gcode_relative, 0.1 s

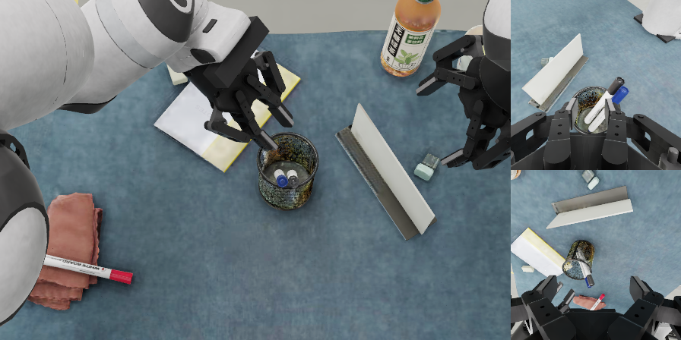R 386 -237 262, -2 46 -89, -96 -25 -10, 85. L 430 -44 166, -37 -60 -71, -84 54 -2, 33. Camera 20 -17 1004, 38 0 -92, -1 -100 0

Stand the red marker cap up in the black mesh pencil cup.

T1 G91 G1 X0.0 Y0.0 Z0.0 A0.0 B0.0 C0.0 S84.9
T2 G91 G1 X-7.2 Y10.8 Z0.4 A3.8 B-1.4 C0.9 S33.6
